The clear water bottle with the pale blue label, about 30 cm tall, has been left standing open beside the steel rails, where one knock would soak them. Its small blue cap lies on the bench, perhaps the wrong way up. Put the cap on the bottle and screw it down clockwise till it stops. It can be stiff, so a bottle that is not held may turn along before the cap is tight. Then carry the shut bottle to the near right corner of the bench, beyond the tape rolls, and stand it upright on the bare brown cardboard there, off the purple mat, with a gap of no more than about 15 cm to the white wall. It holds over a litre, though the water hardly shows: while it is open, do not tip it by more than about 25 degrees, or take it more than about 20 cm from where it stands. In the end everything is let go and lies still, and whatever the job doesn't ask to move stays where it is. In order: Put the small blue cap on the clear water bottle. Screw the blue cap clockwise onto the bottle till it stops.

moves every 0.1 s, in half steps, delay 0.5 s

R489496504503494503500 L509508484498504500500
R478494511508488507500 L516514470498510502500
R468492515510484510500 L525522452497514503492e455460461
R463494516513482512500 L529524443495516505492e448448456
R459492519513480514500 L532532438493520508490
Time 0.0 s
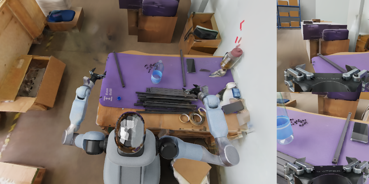C563 R610778410473560575594499534103e630731263 L421773450532524592595499467104e378785296

R459496517513478514500 L538532437495520505494
R461494519513480512500 L530530438495518505492
R463496518513480512500 L534528438495518503495e464448465
R461494519513480512500 L530528440495518503492e462442467
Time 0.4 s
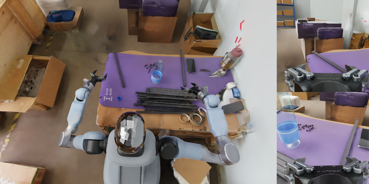C563 R602775414459550576589503546103e631728266 L426777441540527587591500458097e373780290

R465498518511480512500 L532534438495518505495
R463498518513480512500 L533532436495518505492
R465498518513480512500 L533528436495518505494
R464500516511480512500 L532526438495520505492
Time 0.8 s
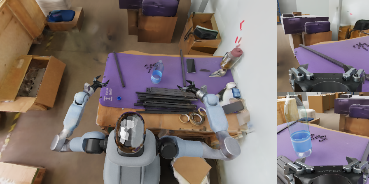C563 R594773417445539574581505558103e632723273 L432782430550530581585500448089e368773283

R465500520512480510500 L532530438495520505495
R463498520514478509500 L530528440495518505492
R461494520515478511500 L534528438495518503494
R462496522513480512500 L534528438495518503492
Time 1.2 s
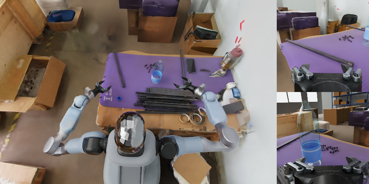C563 R584770421430525567570506571103e631717287 L438788418559535573578501437081e363765278

R465498520512482510500 L531528442495518505495
R483500514508490507500 L519516463497512503500
R492500510505494503500 L516512470498508502494
R491498506505494503500 L516512468498510502495
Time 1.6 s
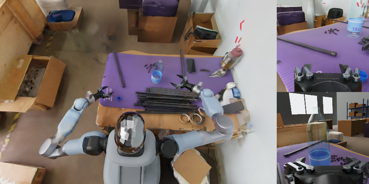C563 R575767425419511557558504582103e627716302 L445793405567539563568501427072e360760274

R485496507505492503500 L520512467498510502500
R491498506505494503500e495522513 L513510477498508502500
R497500505e500520502 L511506483
L507506486
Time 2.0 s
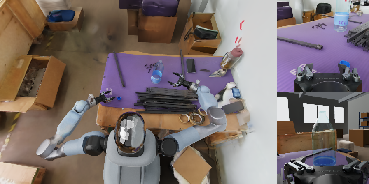C563 R569766427413503549549501587103e624719313 L450798396572543555561501421065e359757272

L507506484498504500500
L507504486
L508504488500504502500
L509504486500506502500
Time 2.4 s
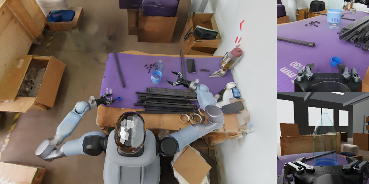C563 R567766428411500546546500589103e623721316 L452800392574544551557500418063e359755271

L507504486
Re503510493 L504504491
Re503510493 L503502495
hold
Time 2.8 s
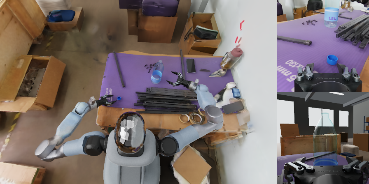C563 R567766428411500546546500589103e623722316 L453801389574545550556500417063e358755271

hold
hold
hold
hold
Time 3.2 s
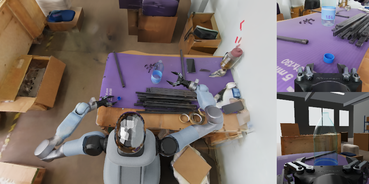C563 R567766428411500546546500589103e623723315 L454802388575545548554500416063e358754271

hold
hold
hold
hold
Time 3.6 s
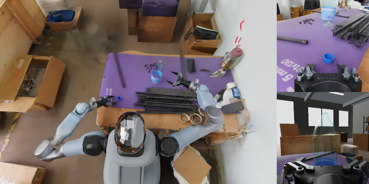C563 R567766428411500546546500589103e623723315 L454802388575545548554500416063e358754271

R489500506 L511500502501500504500
R476498513 L521500502504502507500
R461498519 L531498502504502511500
R453498518 L531500504504502511500
R453496518 L531500504504502507500
R455496520 L524504509
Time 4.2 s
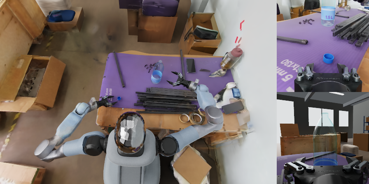C563 R567766429412500547547500588103e623723316 L455802388574546549554502416063e358754272

R455496520 L521502510
R455498520 L515502511
R457498517e491510514 L506502507500500500460
R462498514e492512512 L501502504500500500460
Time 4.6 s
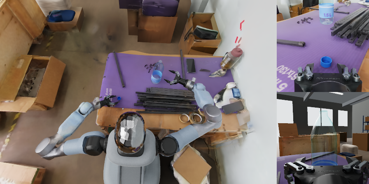C563 R560766433412500547547500588103e621723319 L460802389571550549553507416063e359756275

R477498507 L498502502500500500460
R479500507 L498502502500500500466
R479500507 L498502500500500500470
R482500504 L498502500500500500470e495488503
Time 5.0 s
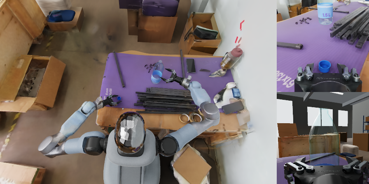C563 R552766438411501547547499589103e619723322 L464803390572549549553508415053e359759277

R486498503 L498502500500500500470e495488505
R485498505
R481498506
R483498506
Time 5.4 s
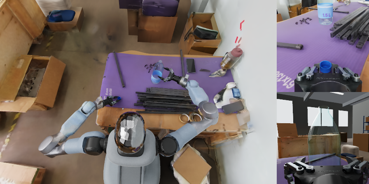C563 R548766440411500547547500589103e618724324 L464803390572549549553508415031e359759278

R483500506
R486500503
R492498500500498500460
R496498499500498500460
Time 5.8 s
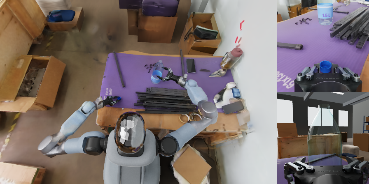C563 R546766441411500547547500589103e617724325 L464803390572549549553508415031e359758278

R496498499500498500460
R496498501500500500460
R498498500500500500460
R498500500500500500460
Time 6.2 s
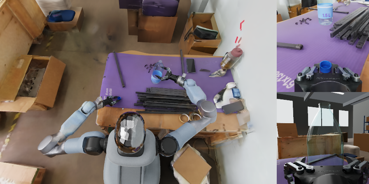C563 R544766441411500546546500589091e616724326 L464803390572549549553508415031e359757278

hold
hold
hold
hold
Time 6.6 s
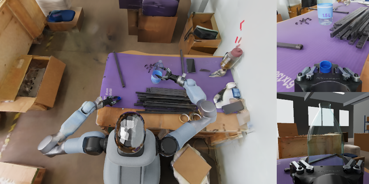C563 R544766441411500546546500589087e616724327 L464803390572549549553508415031e359757278

L505474505
L512448508
L521426510517506505490
L526422509534514507490
L528428506539516508490
L528434508537514509490
L533434509537514509490
L535434509537512509490
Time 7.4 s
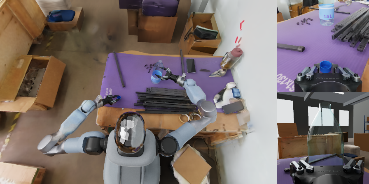C563 R544766442411500546546500589087e616724327 L465794392571548551551515415031e358756280

L537436509539510510490
L539438508539510510490
L542440507537510511490
L541440512537510513490
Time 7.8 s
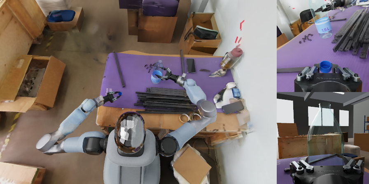C563 R544766442411500546546500589087e616724327 L468784395573541556542537418031e358755281

L543440511537508513490
L543442511537506511490
L547446510537506513490
L545448511535504513490
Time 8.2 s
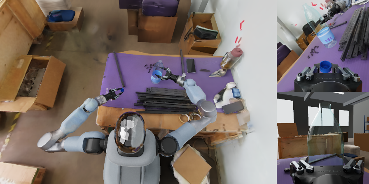C563 R544766442411500546546500589087e616724327 L473773399572532562533562429031e359757285

L546448513535502513490
L548450512536502515490
L550452512536502515490
L550454512536500517490
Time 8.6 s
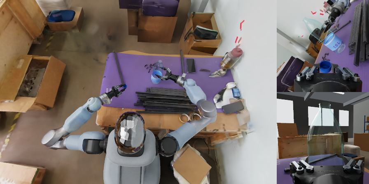C563 R544766442411500546546500589087e616724327 L480763403571522567523582448031e362762291

L548458512534500517490
L548458512532500518490
L546462517532496518490
L548464516532494518490
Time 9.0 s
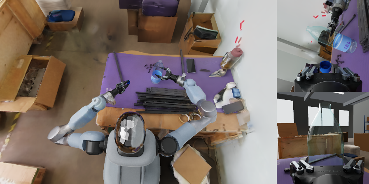C563 R544766442411500546546500589087e616724327 L488755407568513572513595471031e366768300

L548468514532494518490
L546468515531494520490
L546472515529494520490
L546468517531492520490
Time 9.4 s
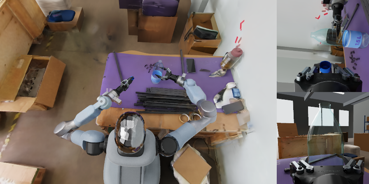C563 R544766442411500546546500589087e616724327 L496746413564502577497600499031e373772311

L546474517529490520490
L546476517529490522490
L544476515529490522490e550512543
L543480518527488523490e555516539
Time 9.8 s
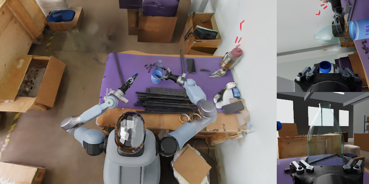C563 R544766442411500546546500589087e616724327 L504740417559493580482596522031e380774322

L543484518525486521490
L543482518525486521490
L540482516525486523490
L538484516525484523490e552506532
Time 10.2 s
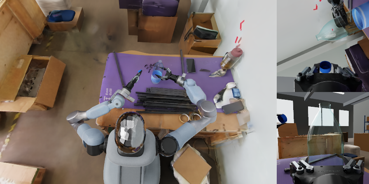C563 R544766442411500546546500589087e616724327 L511736421554485583466586538031e388774331

L538486514523484524490e555510527
L538490514521482524490
L534490515521482524490
L534490515521482524490
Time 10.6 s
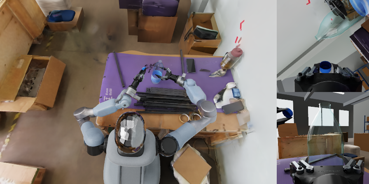C563 R544766442411500546546500589087e616724327 L518732425548477585448570548031e398775339

L530492514521480524490
L532490514521480524490
L529492512520478524490
L525494511517480523490
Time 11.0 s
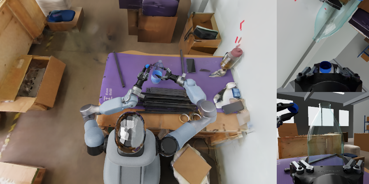C563 R544766442411500546546500589087e616724327 L525729429540469586428548550031e409775345

L519496504511488514490
L513496505509488512490
L513494505512486516490
L515494503514486516490
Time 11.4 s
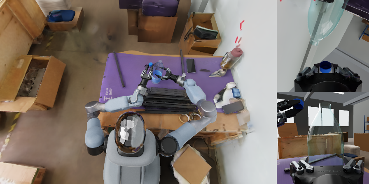C563 R544766442411500546546500589087e616724327 L529728432532462587414526543031e417773350

L513496505514482517490
L515496505515478521490e535478519
L513496501509484514490e526480517
L508494498503494505490
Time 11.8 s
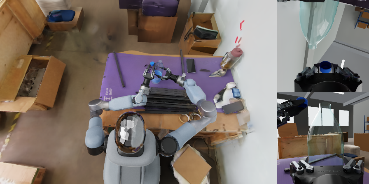C563 R544766442411500546546500589087e616724327 L532727433529459587408515537031e422771353

L505494497
L503494497
L503496495
L501496496
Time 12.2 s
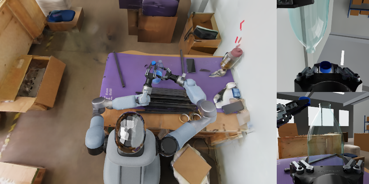C563 R544766442411500546546500589087e616724327 L534727435523455586403500525031e427768356

L503496495
L502496498
hold
hold
hold
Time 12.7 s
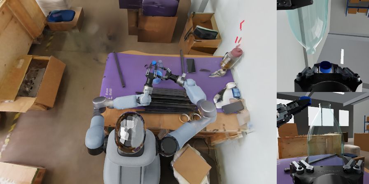C563 R544766442411500546546500589087e616724327 L534727435522455586403499525031e428768356

hold
L511500506
L525502511498502500490
L534502517498502498490
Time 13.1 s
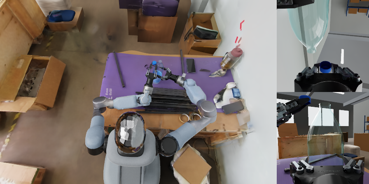C563 R544766442411500546546500589087e616724327 L534727435522454586403500525031e429768357

L535502521497500497490
L539504522496500499490
L538504523496502499490
L525504523
L515506521
L508508519
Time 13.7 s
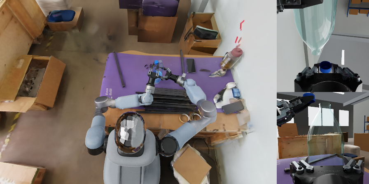C563 R544766442411500546546500589087e616724327 L541727437523456587403501526031e434767358

L507506515e508484509
L504512509e504484507
L503514503
L502522502
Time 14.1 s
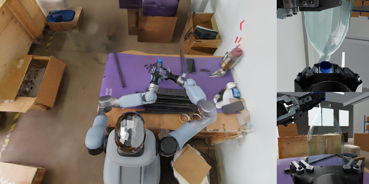C563 R544766442411500546546500589087e616724327 L546728441523457587404502527031e439766358

L500522502
L500520502
L500518500500502500490
L502516500500506500490
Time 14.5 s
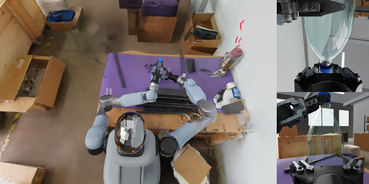C563 R544766442411500546546500589087e616724327 L547729443523457587404502527031e441765359

L502514500500518500490
L504512499498530502490e436482505
L502512500498538502490e424476506
L502510498498540502490
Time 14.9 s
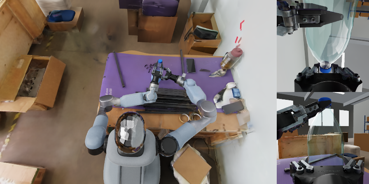C563 R544766442411500546546500589087e616724327 L547732443524457587404503527031e439765359

L502512498498538502490
L502512498498536502490
L502512500500538502490
L500510500500540502490e464508485
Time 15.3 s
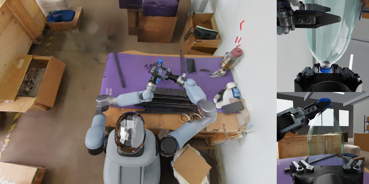C563 R544766442411500546546500589087e616724327 L548732443540456580411503546031e431763359

L500512500500538502490e474516485
L498512500498538500490
L500512500498538502490
L500512500501538504490
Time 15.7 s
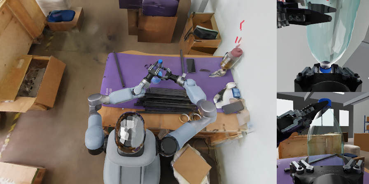C563 R544766441411500546546500589087e616724327 L548732442561456566428503569031e419760358

L500512502500538502490e521512502
L502512502500538502490e536512505
L500514502498538500490
L502514502498538502490
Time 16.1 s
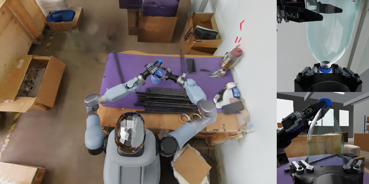C563 R544766441411501546546500589087e616724327 L549732441579456543454503589031e416761357

L502514502500538502490
L503514503500538502490
L503514503501532504490
L501514506501528504490
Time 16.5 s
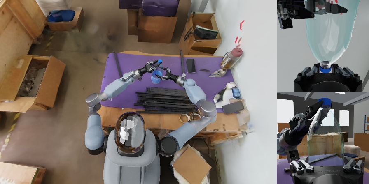C563 R543766441411501546546500589087e616724327 L549732440588456518481503598031e424759360

L501514506498514502490
L503514505
L500514502
L500512502
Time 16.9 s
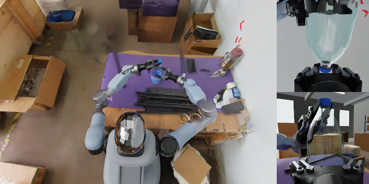C563 R543766441411501546546500589087e616724327 L549732439589455495507502600031e438754363

L500512502
L500512502
L500512502
L500512502
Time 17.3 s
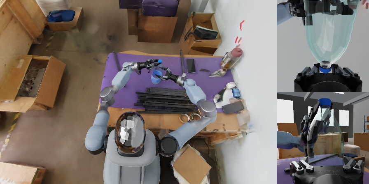C563 R543766441411501546546500589087e616724327 L549732440589456491511502599031e446750365

L500512502
L500512502
L500512502
L500512502
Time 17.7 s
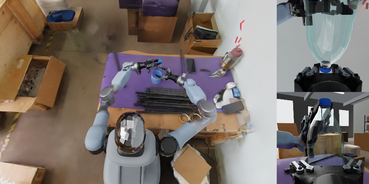C563 R543766441411501546546500589087e616724327 L549732440589456491511502599031e446749365

L500512502
L500506502498500502530
L500500502498500502530
L500500502500500502526
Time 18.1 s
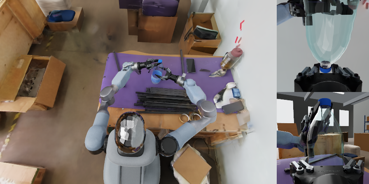C563 R543766441411500546546500589087e616724327 L549732440589456491511502599031e446749365

L496494501500500498509
L498494502501488504500
L500494500504478509500
L495492487505476513500
L508490478503476514500
L507490476501474516500
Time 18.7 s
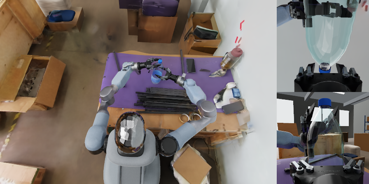C563 R543766441411500546546500589087e616724327 L550733441591458494508503600059e439749365

L506490478499474516500
L506488480497474515500
L506490480495474515500
L506492480493474516500e456456493
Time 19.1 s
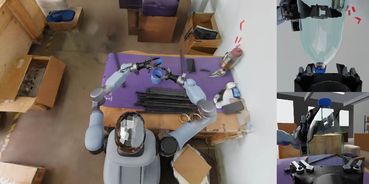C563 R543766441411500546546500589087e616724327 L549734444594467511489501599059e424748364

L505492485493472516500
L507494484491472516500
L506494482491472516500
L505494485491472514500
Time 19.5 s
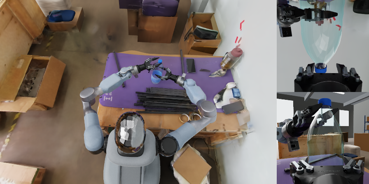C563 R543766441411500546546500589087e616724327 L548733444591481536463501593059e409741361

L507494486488474513500
L510496488488472513500
L510492488488472513500
L509494486486472511500
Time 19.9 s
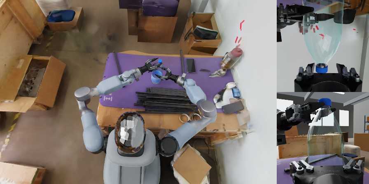C563 R543766441411500546546500589087e616724327 L548733444583492555445500583059e405735361

L506494491486470509500
L510496490486472509500
L508496490486472509500
L505496495483470508500
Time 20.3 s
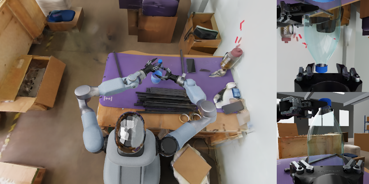C563 R543766441411500546546500589087e616724327 L547734444568506573427500568059e409730363

L505496497483470508500
L504496499483470506500
L502496502483470506500
L502498502485472505500
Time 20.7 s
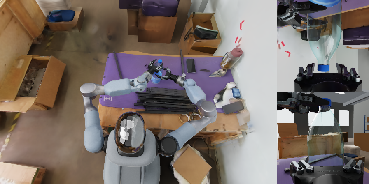C563 R543766441411500546546500589087e616724327 L547734443549518585413500550059e421726367

L502498502484474503500e565448496
L502500502490486502460e534456497
L499490504500496502460
L496504501500500500460
